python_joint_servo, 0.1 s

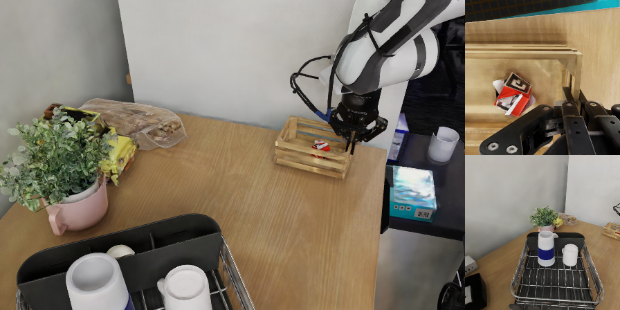R joints -27 29 -14 -121 14 147 -134, 433 -374 52, 0 2 -100, -99 14 1, 6. Camera 477 502 736, 19 -74 -64, -97 -25 0
arm.servo_j([-0.464, 0.508, -0.243, -2.107, 0.251, 2.567, -2.346])
arm.gripper.move(0.006)

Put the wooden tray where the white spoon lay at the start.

arm.servo_j([-0.449, 0.506, -0.255, -2.117, 0.233, 2.587, -2.330])
arm.gripper.move(0.000)
